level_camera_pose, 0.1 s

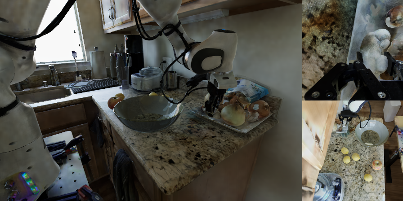R 275 301 610, 9 97 23, 70 -22 68, 40. Camera 348, -1 36 93, 100 3 0
R569575403509597523570478568040

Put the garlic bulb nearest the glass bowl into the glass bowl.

R567565402508597523570478568000
